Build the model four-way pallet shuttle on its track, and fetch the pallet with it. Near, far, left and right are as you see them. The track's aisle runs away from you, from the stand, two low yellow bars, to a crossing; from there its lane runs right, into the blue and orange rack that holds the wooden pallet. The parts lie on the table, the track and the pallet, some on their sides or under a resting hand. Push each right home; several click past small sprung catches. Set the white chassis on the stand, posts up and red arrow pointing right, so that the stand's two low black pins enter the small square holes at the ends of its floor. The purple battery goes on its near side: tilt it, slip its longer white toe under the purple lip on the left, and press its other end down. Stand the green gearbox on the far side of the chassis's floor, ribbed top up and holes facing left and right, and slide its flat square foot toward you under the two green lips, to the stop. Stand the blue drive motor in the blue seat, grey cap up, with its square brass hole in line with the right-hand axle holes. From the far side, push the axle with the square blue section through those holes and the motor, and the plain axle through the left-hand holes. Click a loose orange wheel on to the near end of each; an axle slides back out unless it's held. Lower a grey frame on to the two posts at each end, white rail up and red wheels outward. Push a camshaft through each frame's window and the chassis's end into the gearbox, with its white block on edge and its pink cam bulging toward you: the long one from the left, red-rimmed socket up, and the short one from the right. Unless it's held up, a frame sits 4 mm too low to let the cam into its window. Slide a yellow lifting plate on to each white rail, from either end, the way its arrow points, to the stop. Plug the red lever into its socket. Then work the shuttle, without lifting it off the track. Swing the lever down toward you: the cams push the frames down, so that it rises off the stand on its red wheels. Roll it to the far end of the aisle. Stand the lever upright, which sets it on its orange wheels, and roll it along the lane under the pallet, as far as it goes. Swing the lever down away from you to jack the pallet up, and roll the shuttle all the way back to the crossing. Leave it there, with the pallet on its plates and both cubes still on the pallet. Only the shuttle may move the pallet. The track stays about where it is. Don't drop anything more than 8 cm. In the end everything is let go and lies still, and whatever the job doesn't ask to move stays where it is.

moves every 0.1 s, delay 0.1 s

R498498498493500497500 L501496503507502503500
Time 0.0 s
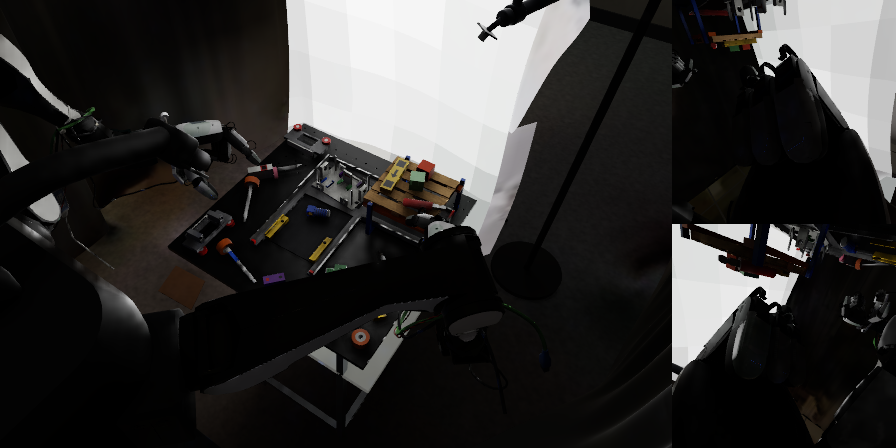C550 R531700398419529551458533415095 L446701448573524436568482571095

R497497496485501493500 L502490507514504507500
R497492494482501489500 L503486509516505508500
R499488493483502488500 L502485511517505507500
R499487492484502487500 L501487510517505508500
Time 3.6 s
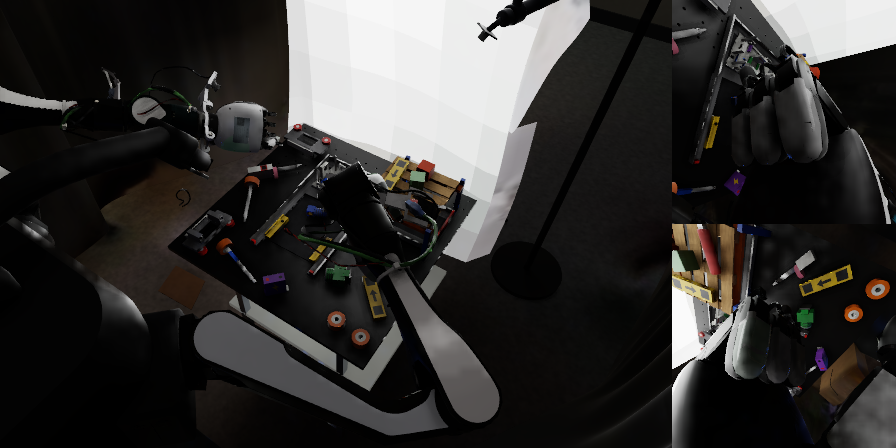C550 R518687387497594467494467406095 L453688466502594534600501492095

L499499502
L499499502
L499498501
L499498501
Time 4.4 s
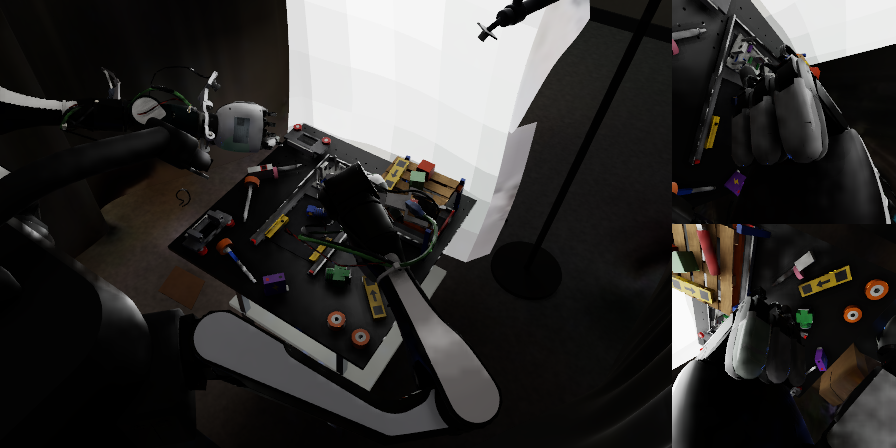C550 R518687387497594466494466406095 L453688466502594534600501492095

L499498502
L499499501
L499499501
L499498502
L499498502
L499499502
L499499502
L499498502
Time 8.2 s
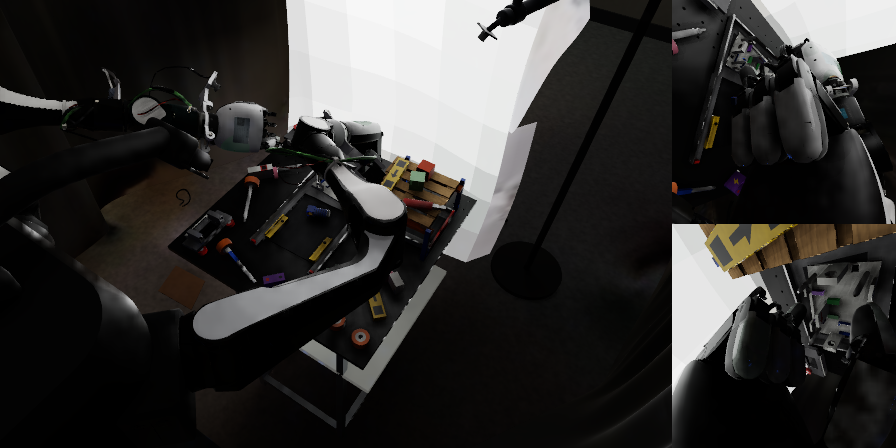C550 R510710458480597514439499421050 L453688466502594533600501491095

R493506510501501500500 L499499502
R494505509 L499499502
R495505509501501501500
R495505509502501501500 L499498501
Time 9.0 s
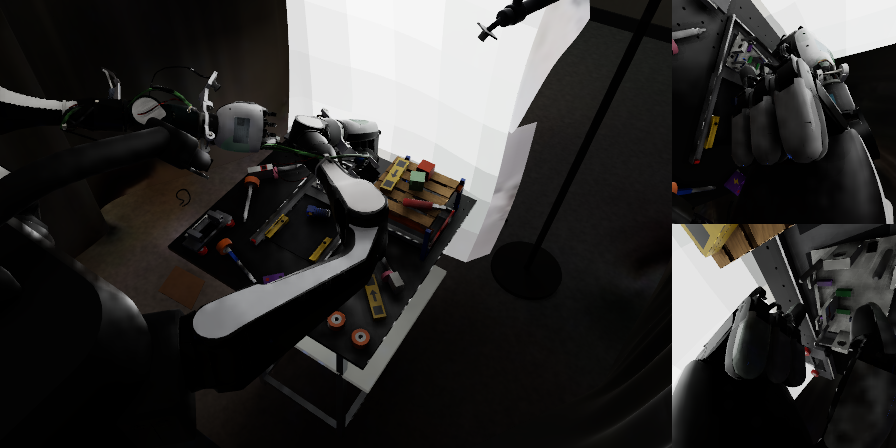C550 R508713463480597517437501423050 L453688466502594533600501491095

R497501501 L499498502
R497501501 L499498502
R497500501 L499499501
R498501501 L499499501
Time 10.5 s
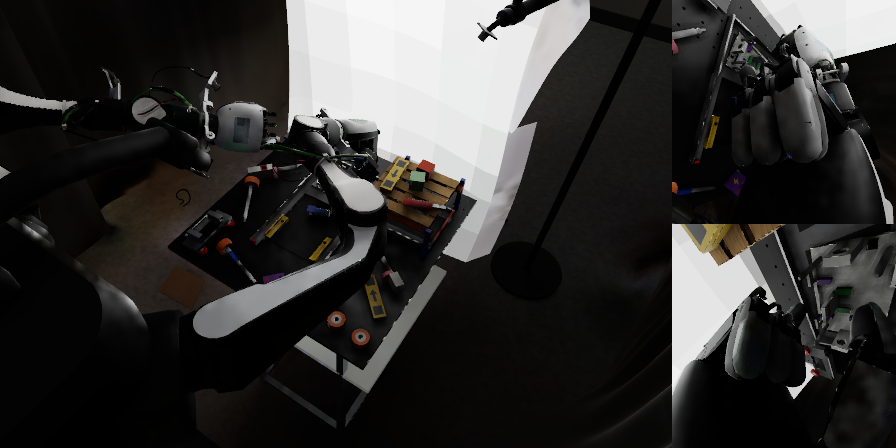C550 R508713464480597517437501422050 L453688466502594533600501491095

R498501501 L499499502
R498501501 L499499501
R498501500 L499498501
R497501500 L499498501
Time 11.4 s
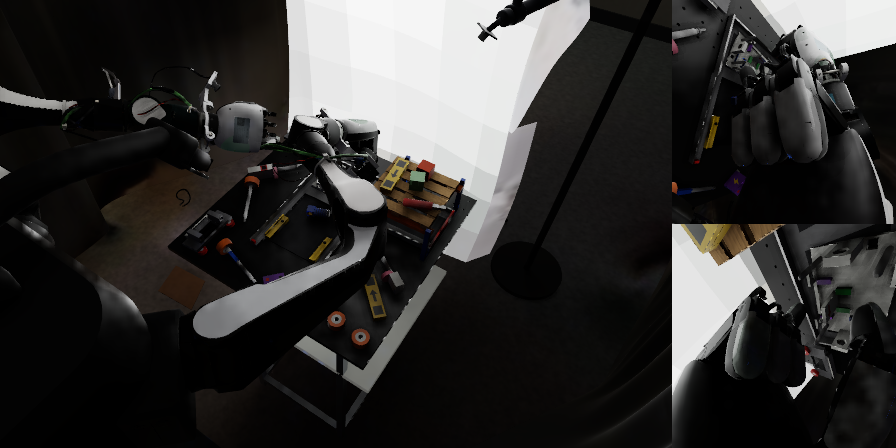C550 R508713464480597517437501422050 L453688466502594533600501491095

R495507509490502489466 L499499502
R488509512489502488477 L499499502
R479510513490501490492 L499499502
R478508510494500495500 L499498501
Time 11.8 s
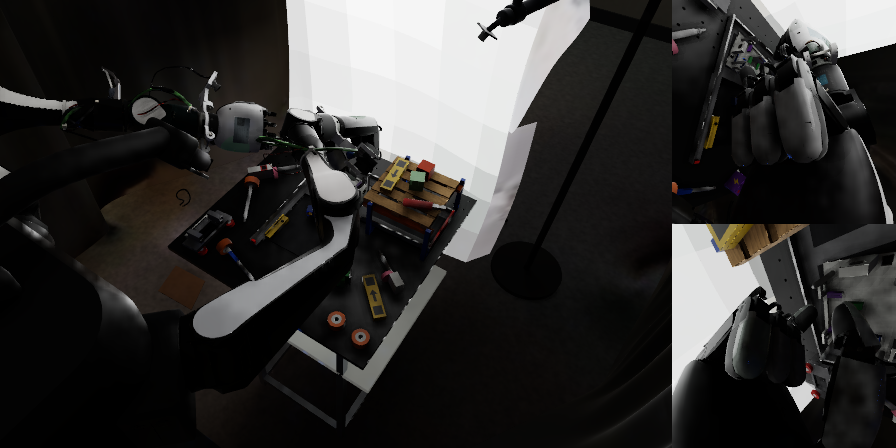C550 R511715466497600503434501425016 L453688466502594534600501491095

R481508507498499498500 L499499501
R488506504 L499499502
R495504501 L499499502
R496502500 L500498501
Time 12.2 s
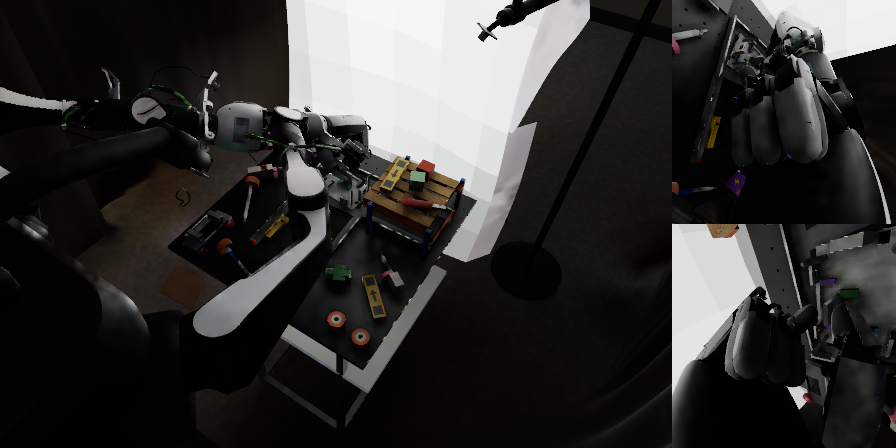C550 R507717468499600502434500425016 L453688466502594534600501492095

R496501501
R496501501 L500498501
R496501501 L500498501
R496501501 L500498502
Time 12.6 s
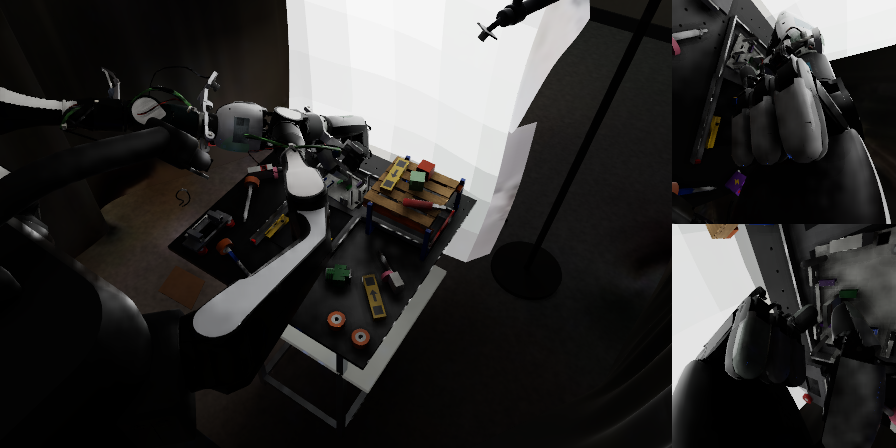C550 R507717468499600502434500425016 L453688466502594534600501492095

R496501501 L500498501
R496501501 L500498501
R496501500 L500498501
R497501500 L500498501
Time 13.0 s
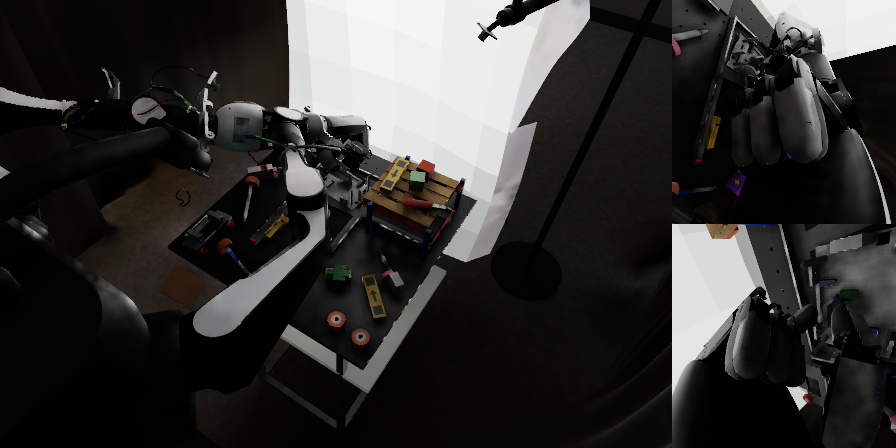C550 R507717468499600501434500425016 L453688467502594534600501492095

R497501500 L500498501
R497501500
R497501500
R497501500
R497501501
R497501501
R498501500
R498501500
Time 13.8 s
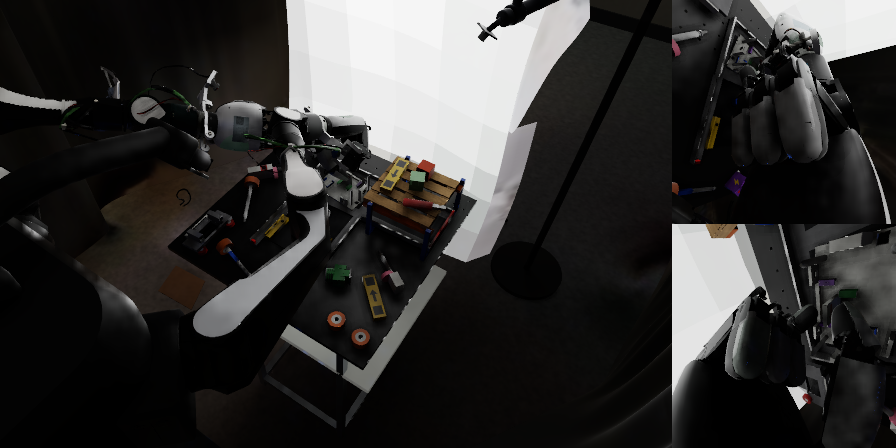C550 R507717468499600501434500425016 L453687467502594534600501492095

R498501500
R498501500
R498501500
R498501500
R498501500
R498501500
R498504500
R498507501
R498509500499499500500
R497509501
R498507501
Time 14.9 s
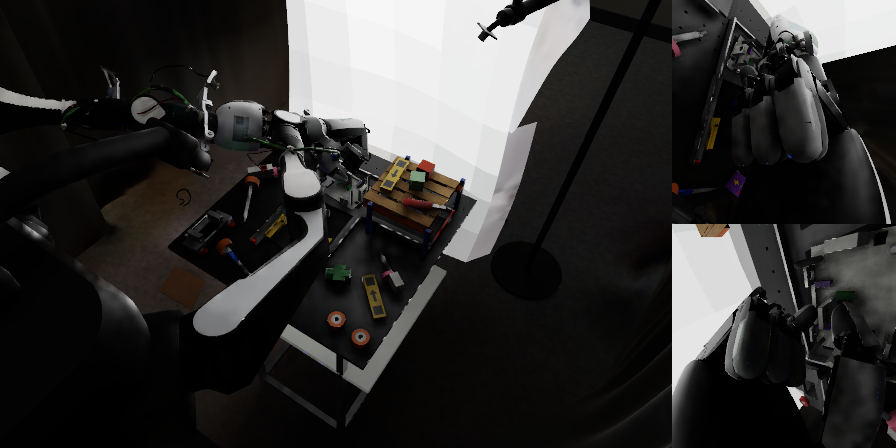C550 R507720468499600501434500425016 L453687467502594534600501492095

R498504501499499500485
R499501500499499500485
R498500501500500500492
hold
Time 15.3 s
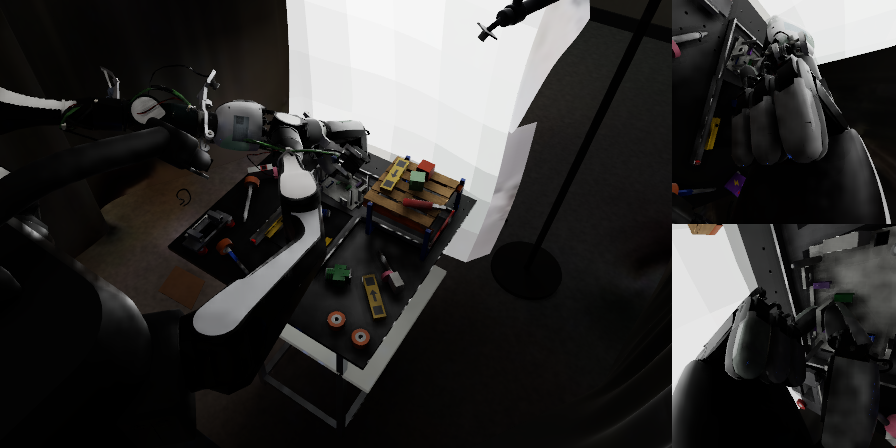C550 R507721468499600500435499424005 L453687467502594534600501492095

hold
hold
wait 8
L493501508496503500500
L485502516492506501500
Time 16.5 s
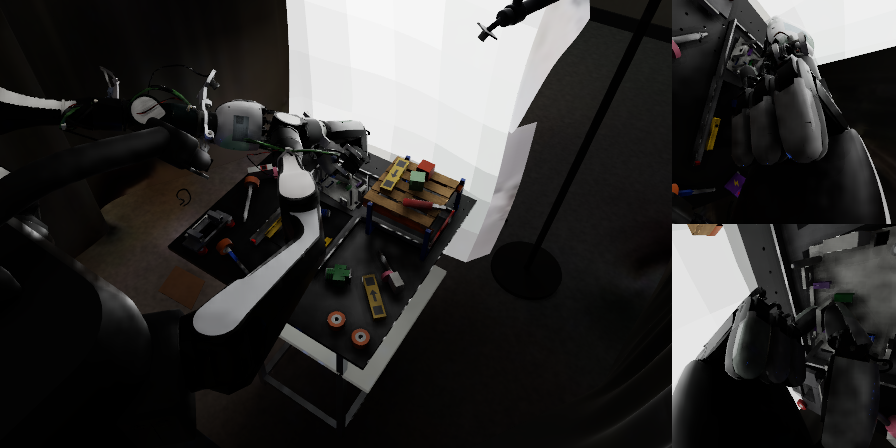C550 R507721468500600500435500424005 L453687467502594535599502489095

L478504521487504501500
R503500499 L473501529490503501500
R505493499 L472500532491503501500
R505487499 L472501530491504502500
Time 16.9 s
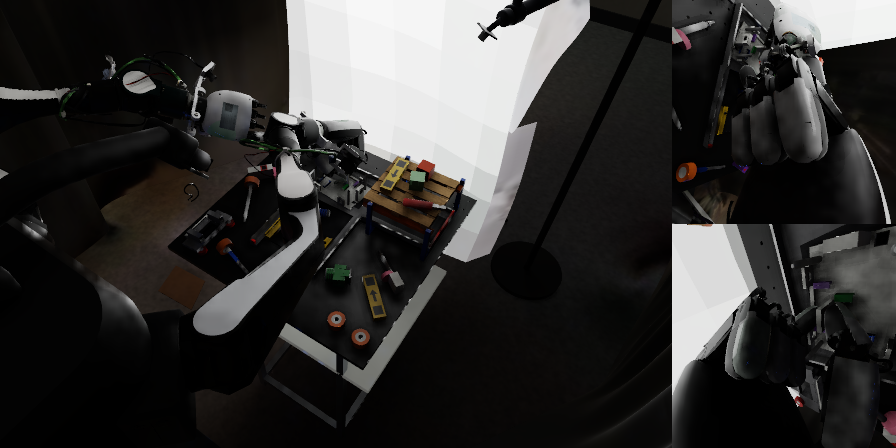C550 R505721468499600500436499423005 L447688473504598518598500479095

R505484499 L481501521495502502500
R508480500 L490500512
R510483499502494500498 L496500504
R509488499504486501498 L497500503
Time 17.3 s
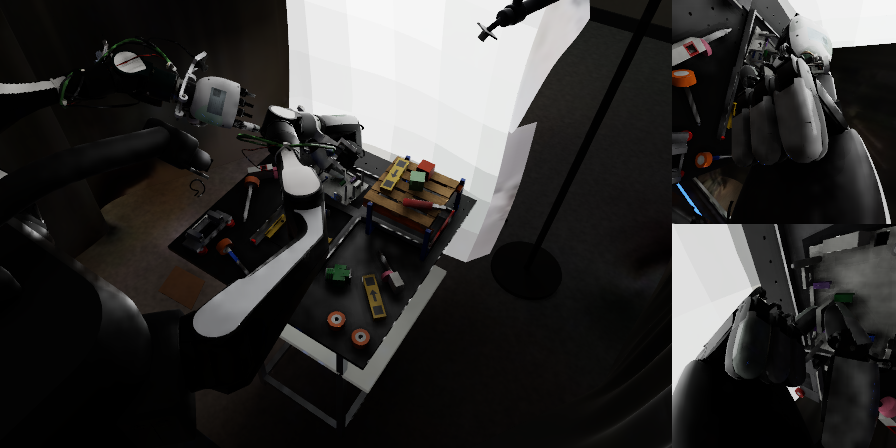C550 R503716468498600500439499421005 L443689478503599513597500477095

R512491497504483501498 L496500504
R516491496505483500498 L496500504
R517492496505483500498 L496500505
R517492496505483499498 L496500505
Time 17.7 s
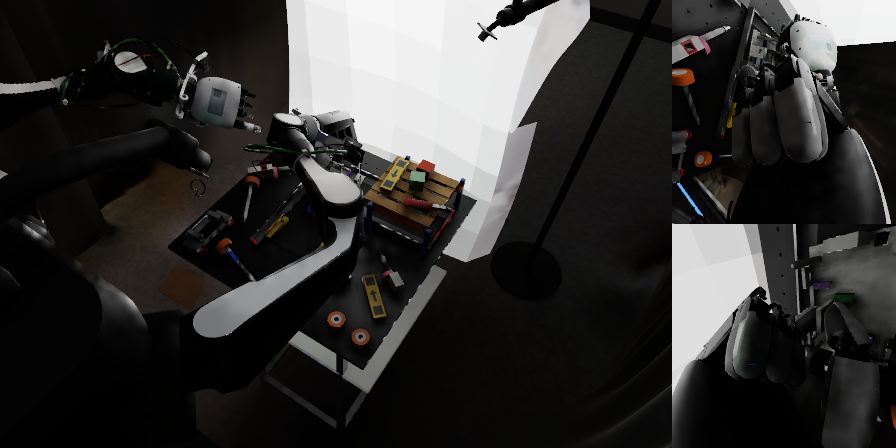C550 R501713468495600505462503408005 L443689478503599513597500476095

R515492496506483499498 L496500504
R513492496506483499498 L495500504
R513493496505483499498 L495500504
R513494496505483499498 L495500505
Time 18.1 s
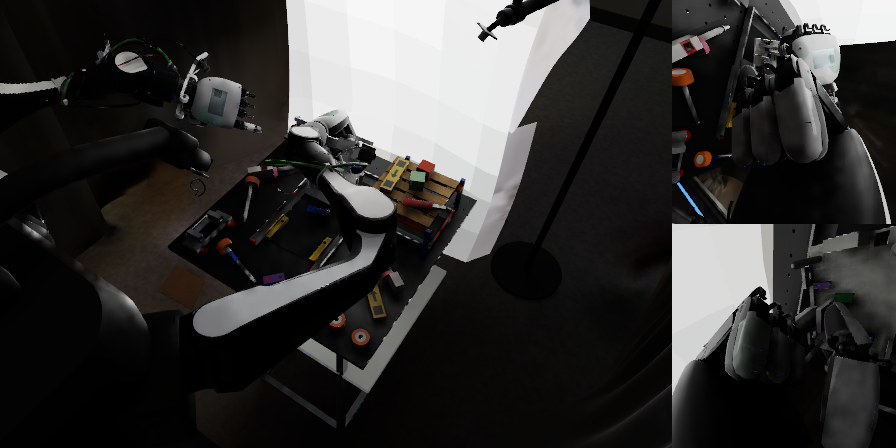C550 R501711467493599510487509401005 L443689478503599513597500476095

R512494496505482498498 L495500505
R511494496505482498498 L495500504
R511495496505482498498 L495500504
R511496497505482497498 L495500505
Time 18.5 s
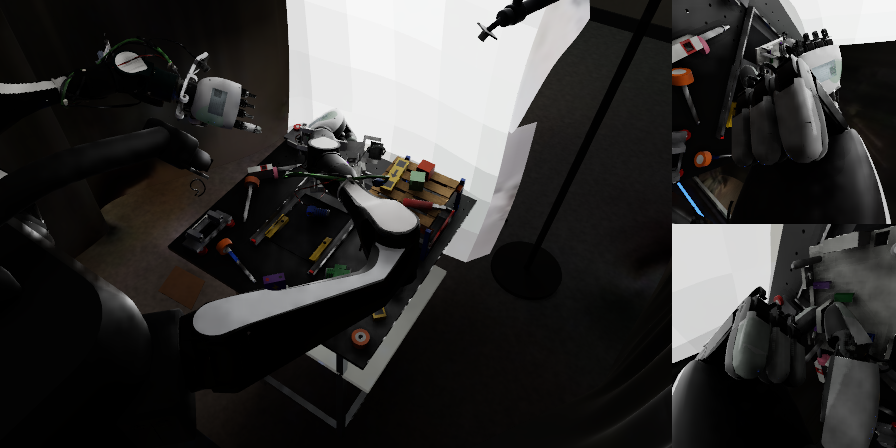C550 R501710467490598515513516402005 L443689478503599513597500476095

R511497497504482495498 L495500505
R511496497501482493498 L495500505
R511497498500489494498 L495500504
R511497500500498498498 L495500504
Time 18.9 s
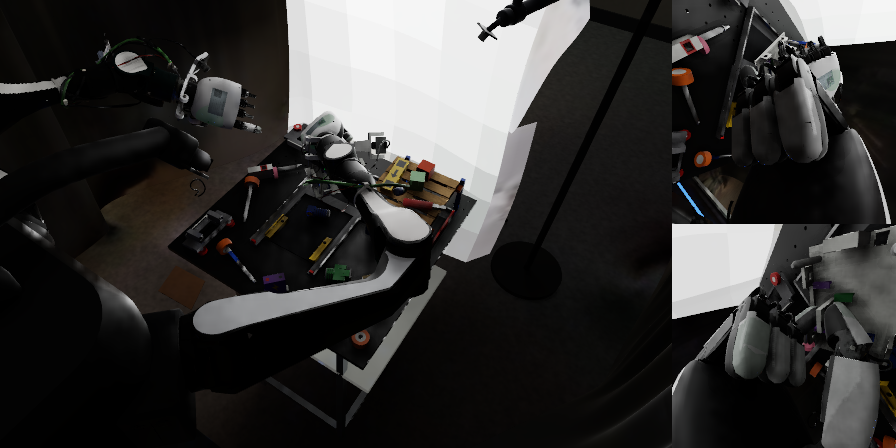C550 R500710465491599514537517408005 L443689478503599513597500476095

R510497501 L495500504
R508496501 L495500505
R508496500 L495500505
R507496500 L495500505
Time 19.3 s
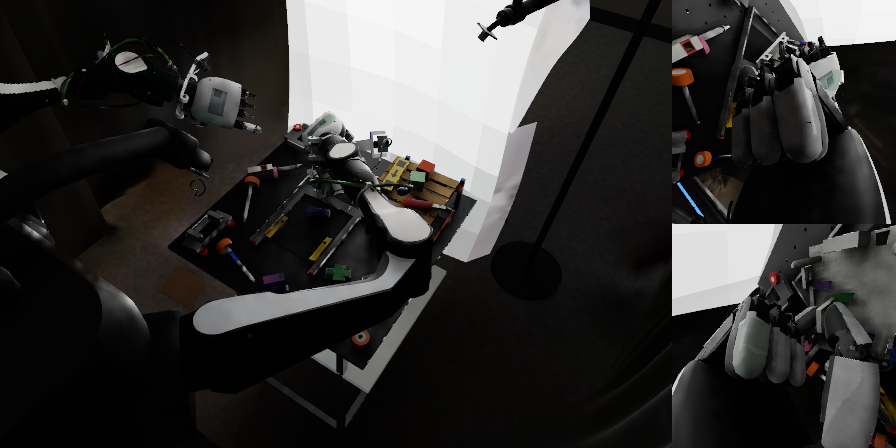C550 R501710466491599514536517408005 L443689478503599513597500476095

R508497501 L495500504
R507497501 L495500504
R506497501 L496500503
R506497501 L496500503
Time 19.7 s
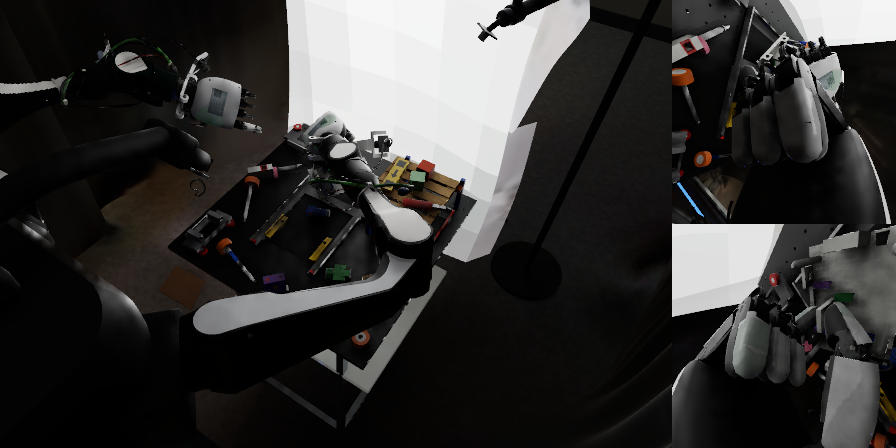C550 R501710465491599514536516408005 L443689478503599513597500476095

R506497501 L496500504
R506497501 L497500503
R507497501 L498500502
R506497501 L498500502
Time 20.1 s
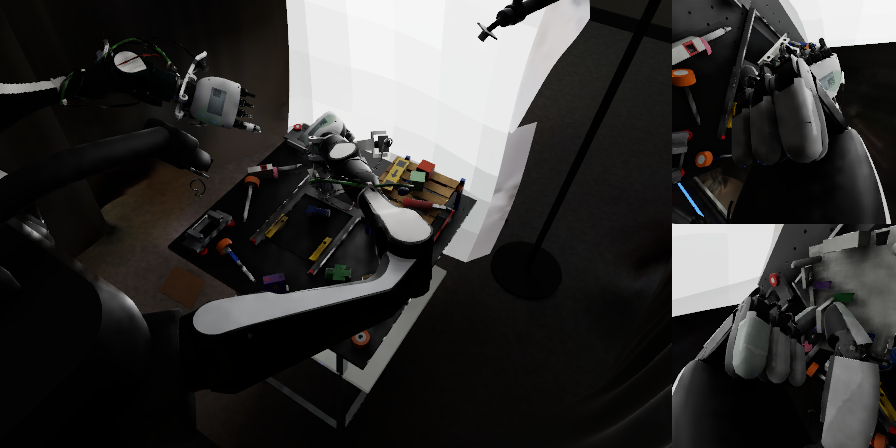C550 R501710465491599514536516408005 L442689478502599513597501477095

R506497501 L499500502
R507497501
R506497500 L499500501
R506497501
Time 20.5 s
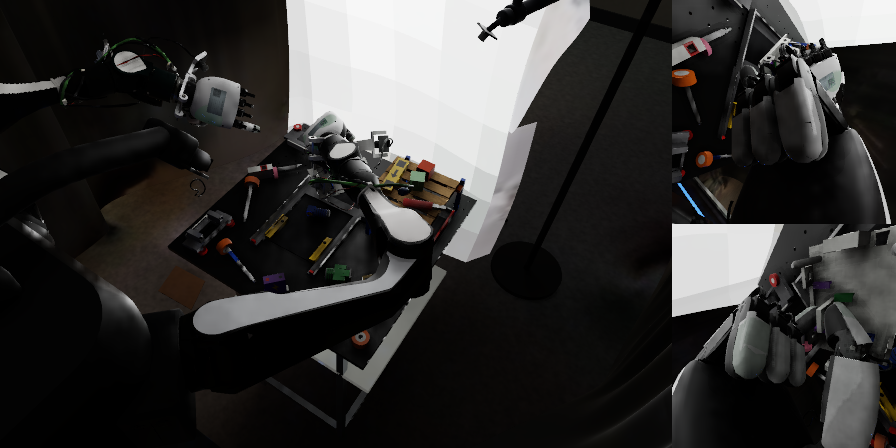C550 R502710465491599514536516408005 L442689478502599513597501477095

R506497501
R506497501
R506497501 L499500501
R506497501 L499500501
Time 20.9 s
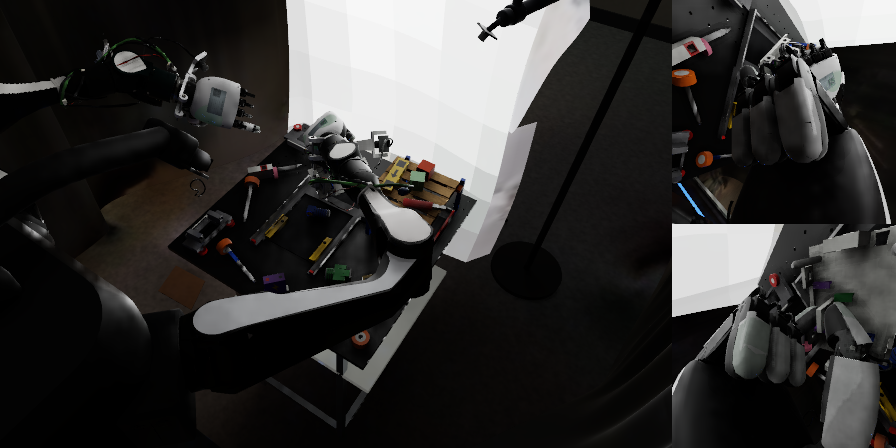C550 R501710465491599514536516408005 L442689478502599513597501477095

R506497500
R506497500
R507497501
R506497501
R506500500500493498498 L499501501500499499500
R505503500499486496498
R503506498497485499498
R506506498497483497498
R505506499497482496498
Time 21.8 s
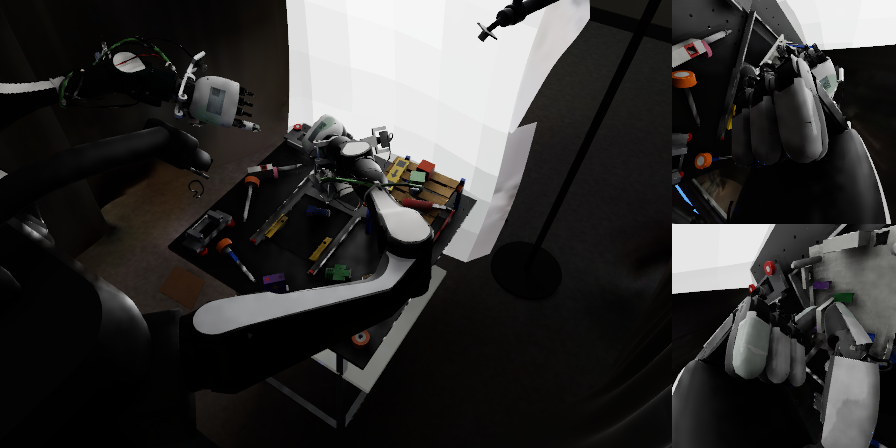C550 R501711465493599510556512418005 L442689479503599513598500478095

R504506499498482496498
R503506499498482496498
R501506499497482497498
R502507499497482497498
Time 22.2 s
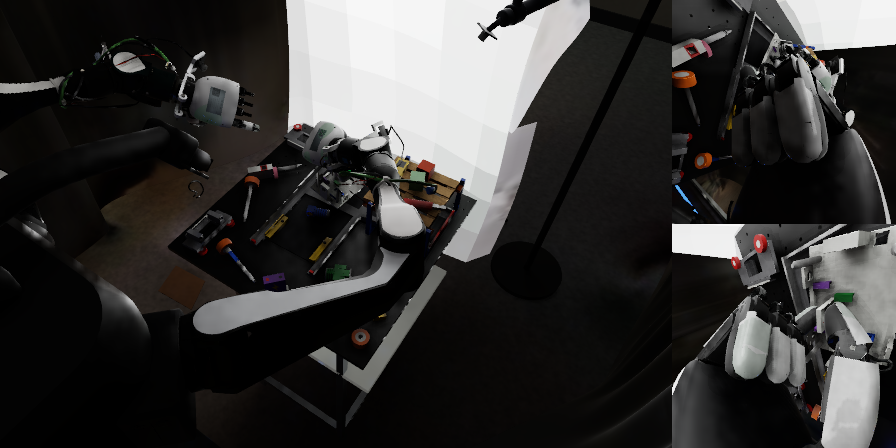C550 R502714464496600505576506435005 L442689479503599513598500478095

R501506500497482497498
R500506500497482497498
R498505501498482496498
R498502502499489498498
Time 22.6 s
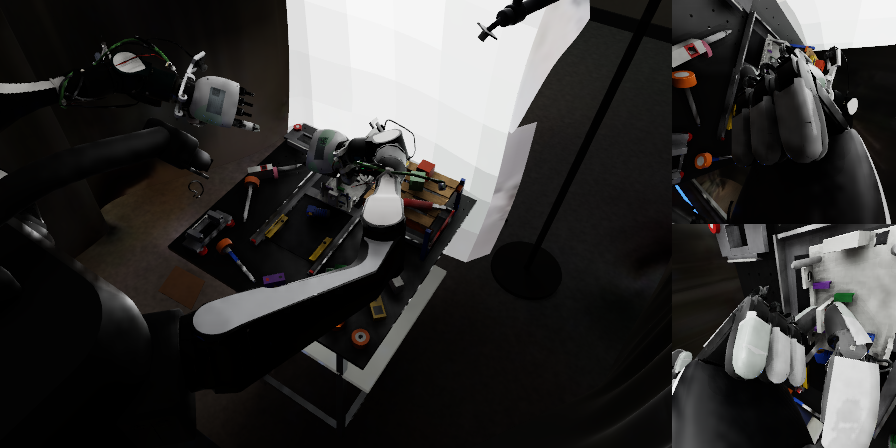C550 R503717463501600501590500456005 L442689479503599513598500478095

R497499502499496500498
R499497502
R502497502
R505497501
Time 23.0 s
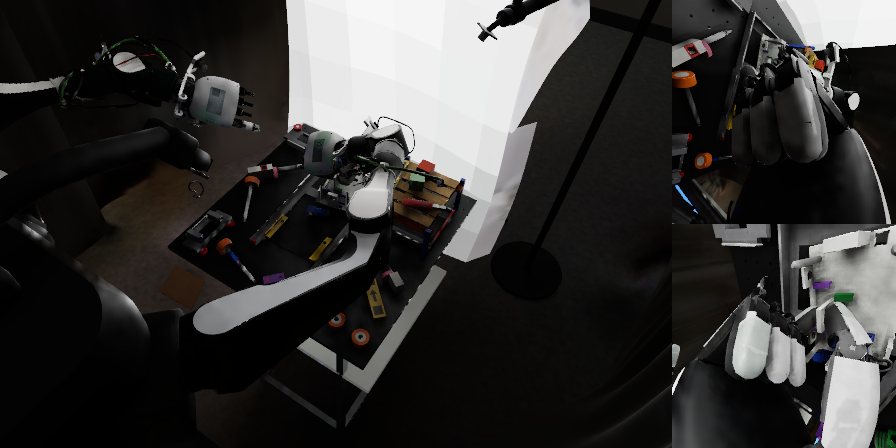C550 R500718464501600500592499460005 L442689479503599513598500478095

R506498501
R506497501
R505498501
R505497501
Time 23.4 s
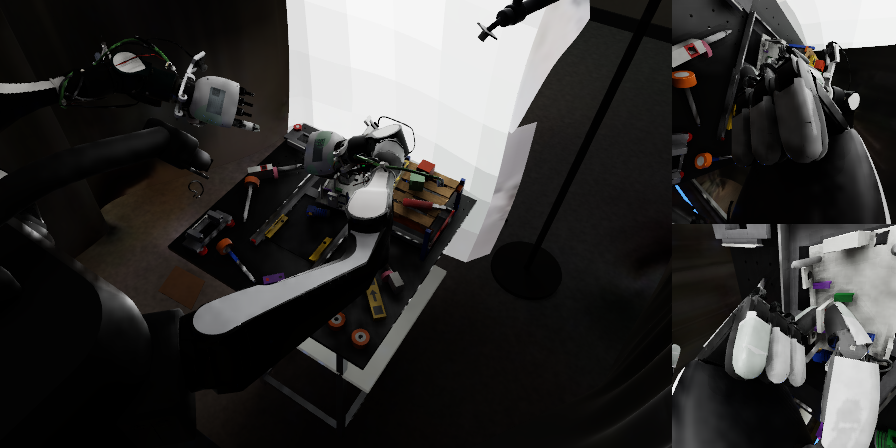C550 R501718464501600500592499460005 L442689479503599513598500478095

R505497500
R505498500
R505497501
R506497501
R505497501
R505497501
R505497501
R506498501
R506498501
R504498500
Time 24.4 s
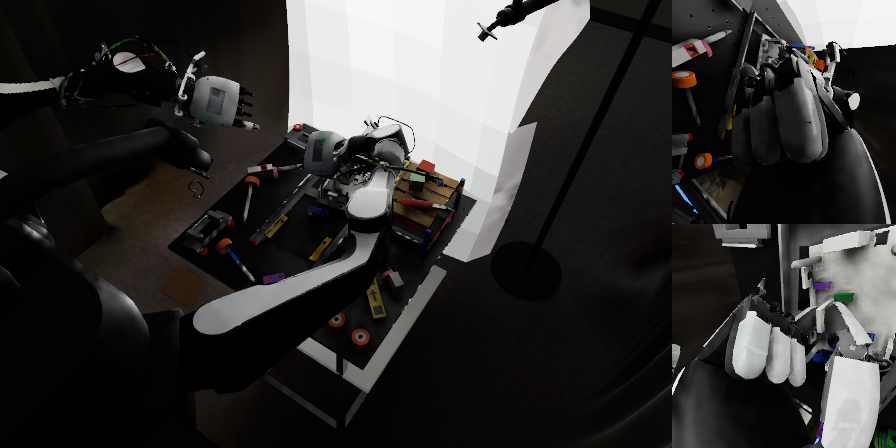C550 R501718464501600500592499460005 L442689479503599513598500478095

R503498500
R503498500
R504498500
R504498501
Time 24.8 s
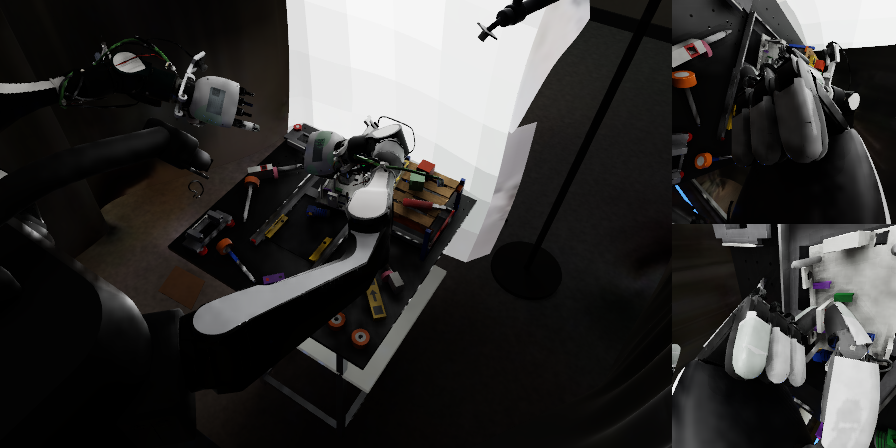C550 R501718464501600500592499460005 L442689479503599513598500478095

R504498501
R504498501
R504498500
R504498500
R503498501
R504498501
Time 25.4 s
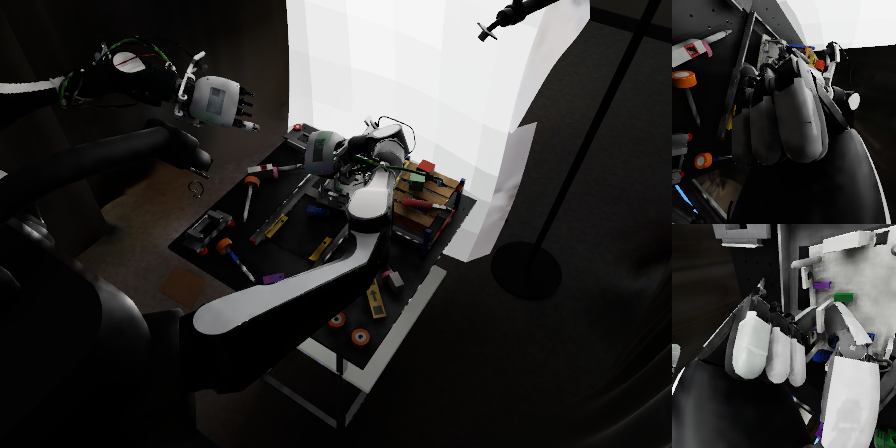C550 R501718464501600500592499460005 L442689479503599513598500478095

R503498501
R504498501
R503498500
R503498500
R502501502
R502503504
R502503503
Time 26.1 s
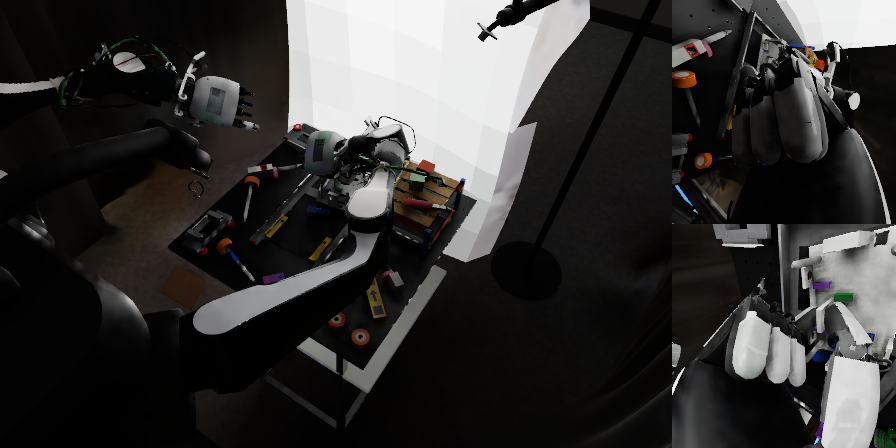C550 R501718464501600500591499459005 L442689479503599513598500478095

R500504502
R499504501
R501504501
R501504500
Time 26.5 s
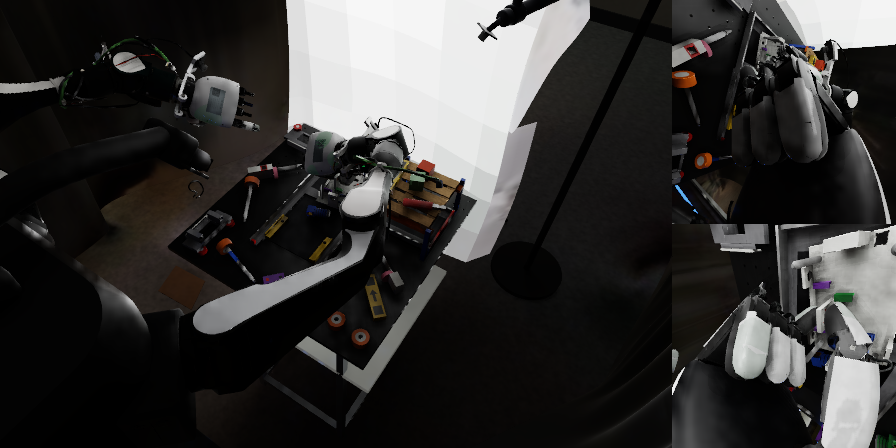C550 R501720465501600500591499459005 L442689479503599513598500478095

R502504500
R502504500
R502504500
R502505500
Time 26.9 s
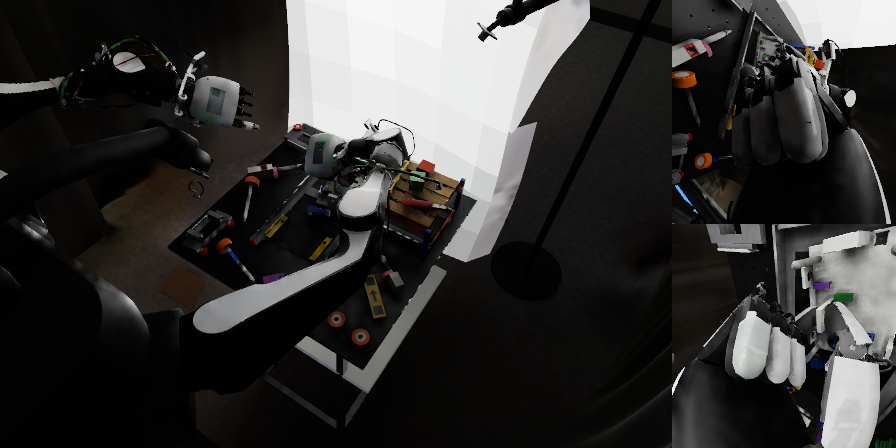C550 R501720465501600500591500459005 L442689479503599513598500478095

R502503500
R501503499
R501503499
R502503499
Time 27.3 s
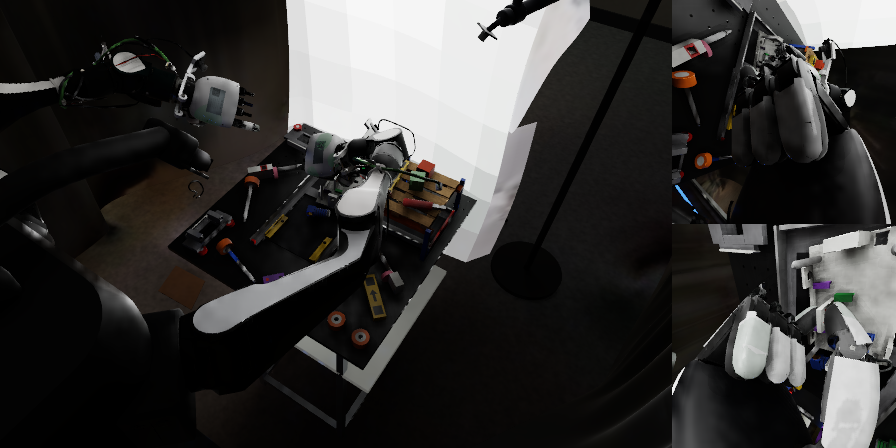C550 R501720465500600501591500459005 L442689479503599513598500478095

R502503499
R502503499
R502503499
R502503499
R500500500
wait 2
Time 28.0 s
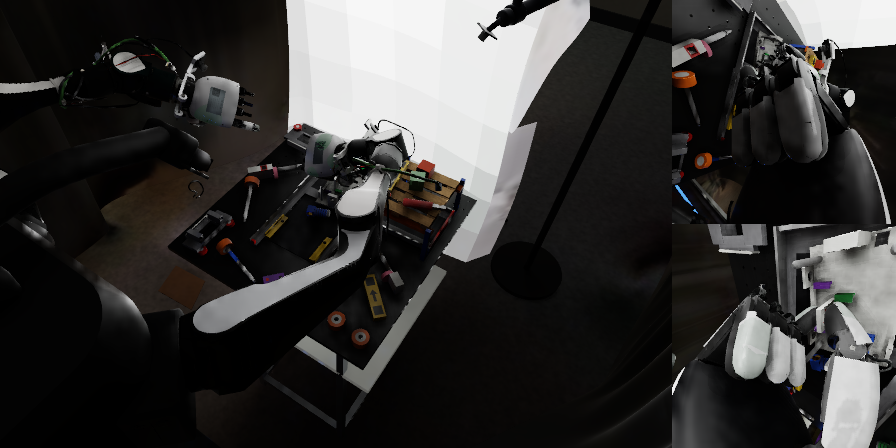C550 R501721465500600501591500459005 L442689479503599513598500478095

hold
R500500500500500500514
R501500500500500500513
R501500500500500500509
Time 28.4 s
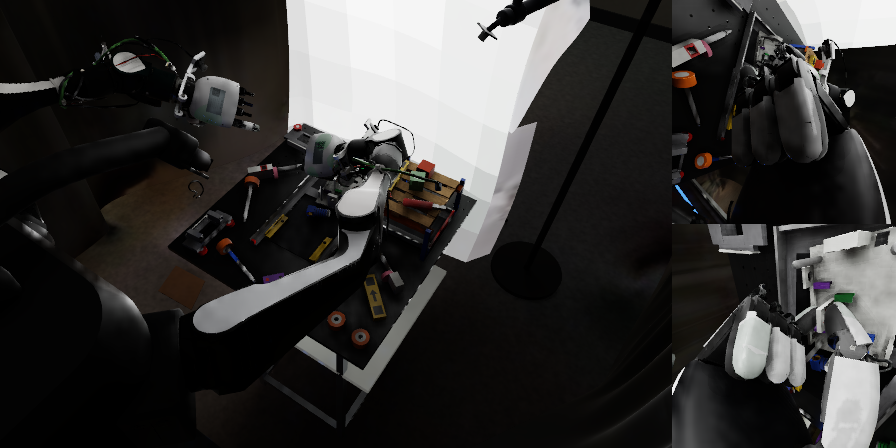C550 R501721465501600501591500459007 L442689479503599513598500478095

R500499500500500501506
R500499500500500501505
hold
hold
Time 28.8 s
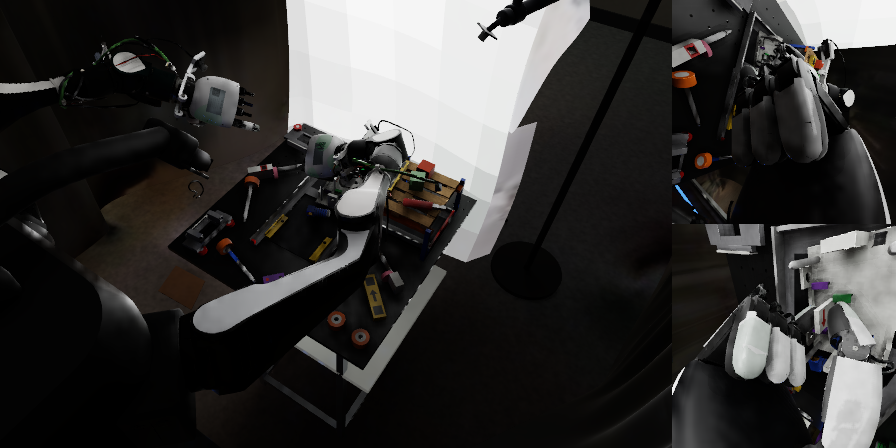C550 R501721465501600500591500459009 L442689479503599513598500478095

R499490501
R500482501
R501476501
R503475501
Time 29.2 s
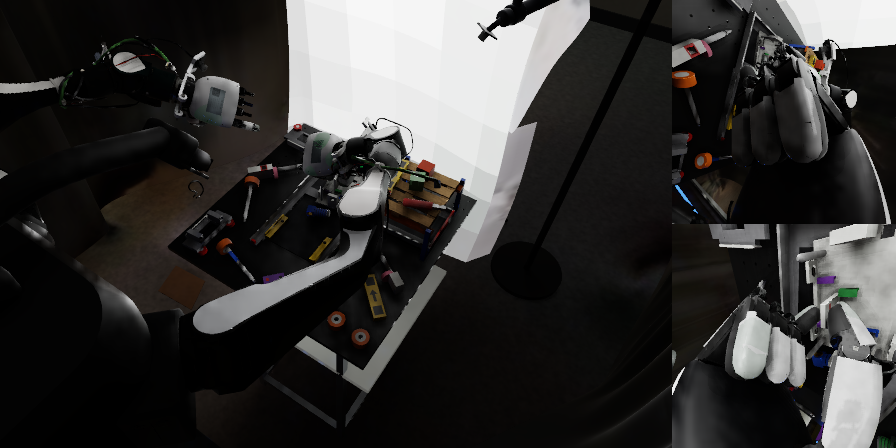C550 R499717465500600500592500460009 L442689479503599513598500478095

R505484501
R505493500
R504497500
R503499499
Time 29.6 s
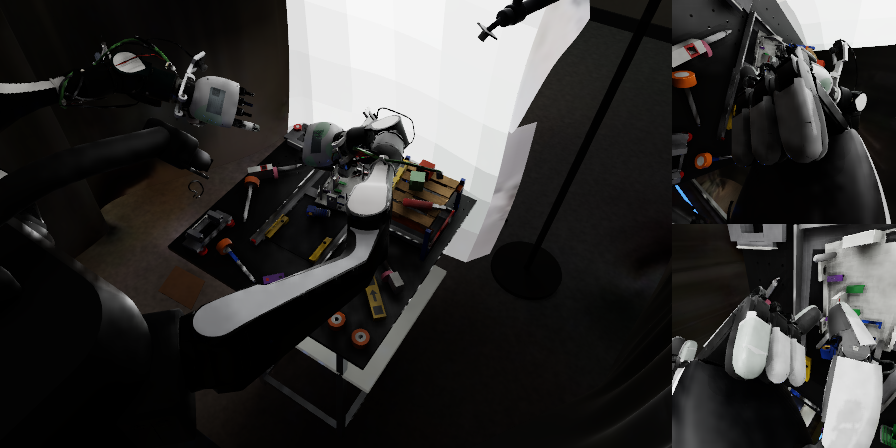C550 R500713465500600501592500460009 L442689479503599513598500478095

R502498500
R502498500
R502499500
hold
R501498500
R501498500
R502498500
R502499500
R502499500
R502499500
R502498500
R501498500
R501498500
R502499500
R502499500
R502498500
R501498500
R502498500
R502499500
R502499500
R502498500
R506492496500503500500 L514506498497501501486
R509486491500504501500 L527511496495503502486
R514482488501505501500 L537514494494505502491
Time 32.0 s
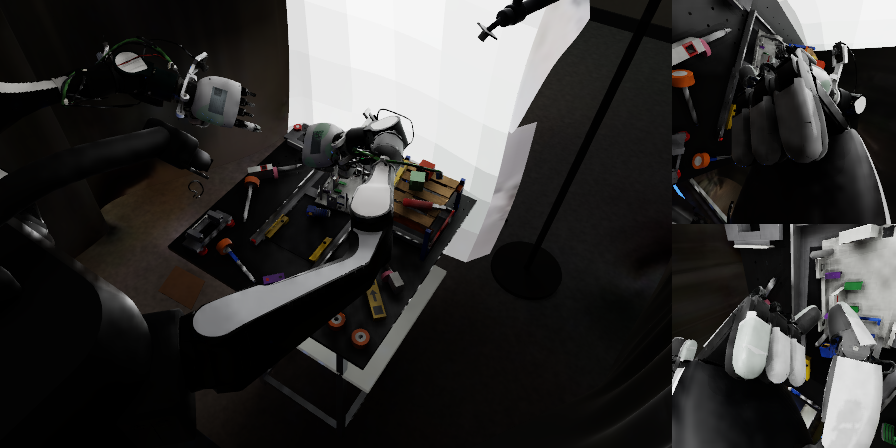C550 R500712463500600499591500459009 L445690479502599510598500478086

R522478484501508501500 L541515492494506502483
R526476479500510500500 L540516493494505502485
R528475477500510500500 L540516493494505502490
R530477475501511501500 L539516492493506503483
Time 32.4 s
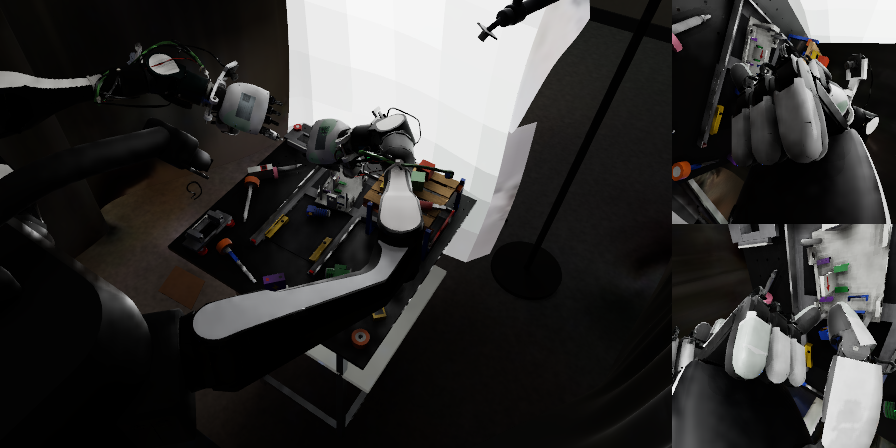C550 R505704457498600499587501450009 L459696477500600502596501473071

R531480473501511501500 L540516492493506503485
R531482472500511501500 L540515492494505502490
R531486472500512501500 L540515492494505502489
R530490471500512501500 L540516491493505502492
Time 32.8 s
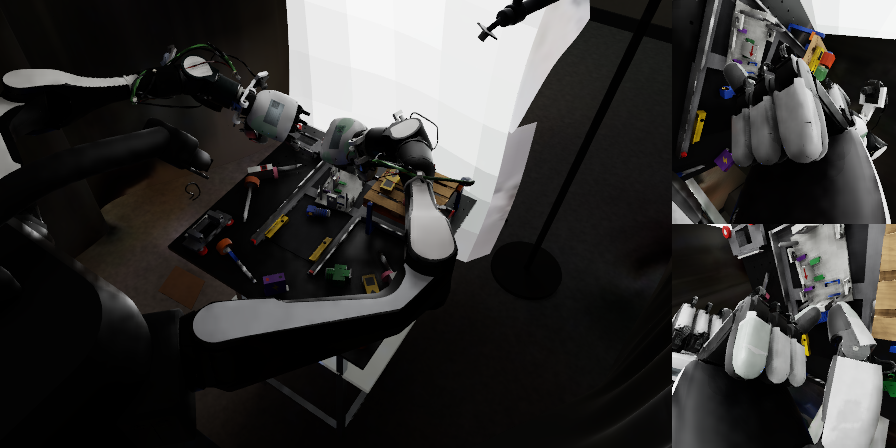C550 R513698447496600498579502439009 L472701474496600493594501467055

R529492471500512501500 L540516492493505502494
R530497471500512501500 L540516491493505502500
R528501473500512501500 L537515491494505502500
R524503475500511501500 L533513492495505502500
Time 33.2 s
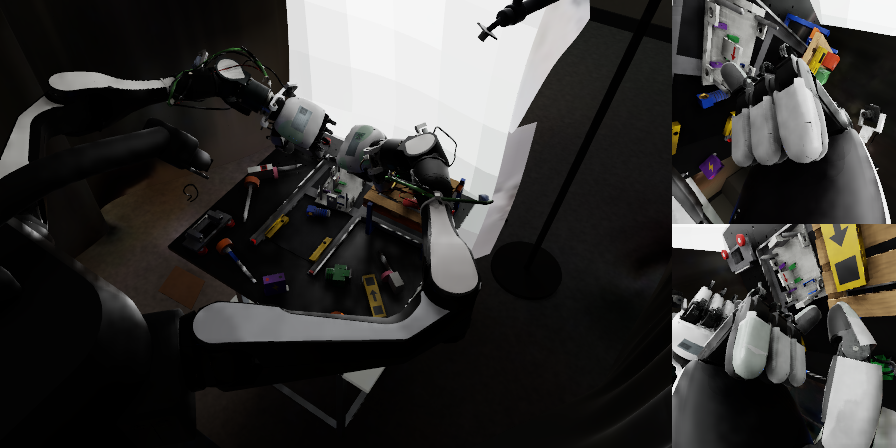C550 R522697437495600499569503428009 L485707472493599485592501462050

R519503479500508501500 L526510493496504502500
R511501488500505501500 L521508494496502501500
R507500495 L517507494497502501500
R503499499 L514506496497502501500
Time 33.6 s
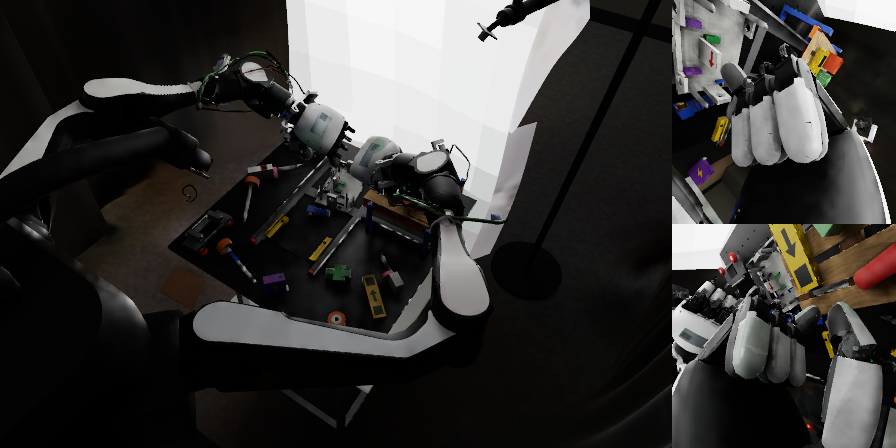C550 R527698432494600499564503423009 L493710471491598480591500458050

L511505497
L510504497
L509504497498501501500
L509503497
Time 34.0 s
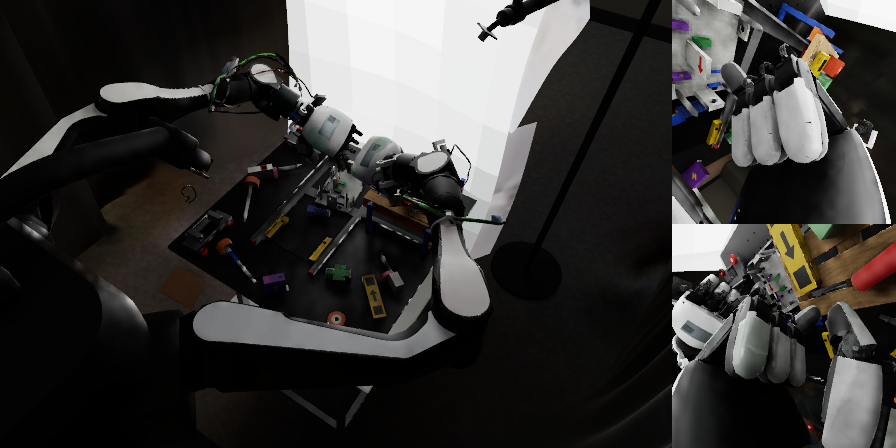C550 R527698432494600499564503423009 L496711470489597478590500457050

L509504497
L507503497499501500500
L504502497
L502501499
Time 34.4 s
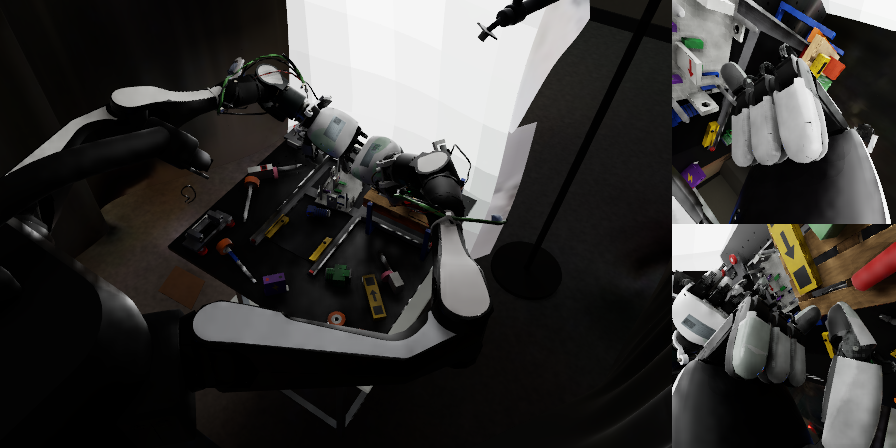C550 R527698432494600499564503423009 L499712469489597477590500457050

hold
hold
hold
hold
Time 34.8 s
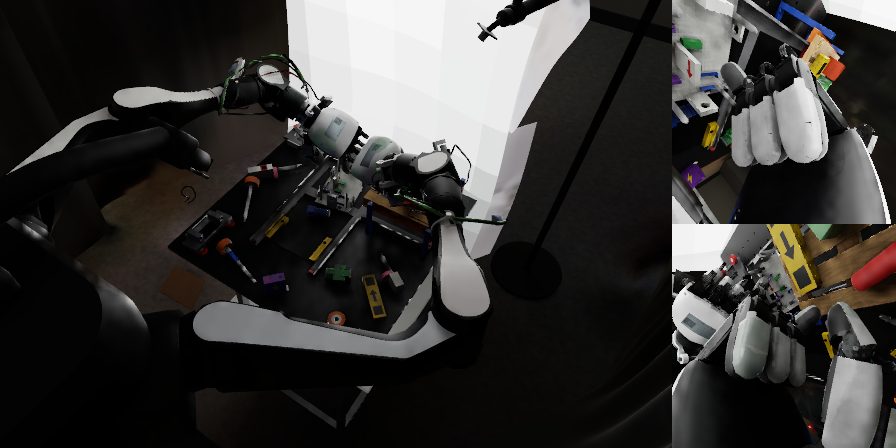C550 R527698432494600499564503423009 L499712469489597477590500457050

L501504496499500500467
L502508492499500500467
L502510490499499500478
L503510490500500500491
